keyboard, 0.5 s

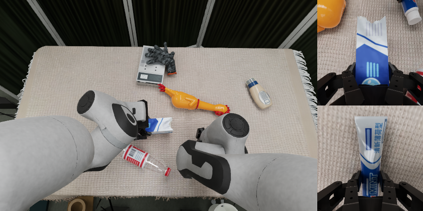R 174 802 132, -7 100 -2, 21 0 -98, 33. L -39 769 217, 46 89 5, 7 2 -100, 52. Camera 844, 1 93 37, 100 -1 0

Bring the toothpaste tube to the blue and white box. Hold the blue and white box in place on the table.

R> a19 r12 w43 e6 l2 x1 L> a1 f4 s1 x40
